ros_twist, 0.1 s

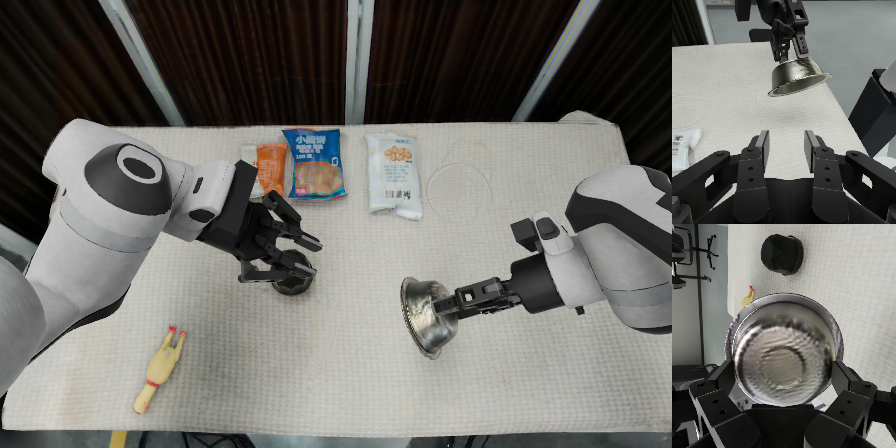R 403 -123 181, -23 78 -58, 19 -55 -82, 83. L 441 94 242, -9 -82 -57, -100 8 5, 32. Camera 216 33 883, 40 3 -92, 11 -99 1

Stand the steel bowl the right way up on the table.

right_twist: {linear: {x: 0.075, y: 0.017, z: 0.033}, angular: {x: 0.65, y: 0.20, z: 0.00}}
right_gripper: {position: 0.072}
left_twist: {linear: {x: 0.090, y: -0.104, z: -0.041}, angular: {x: -0.65, y: 0.04, z: -0.04}}
left_gripper: {position: 0.032}
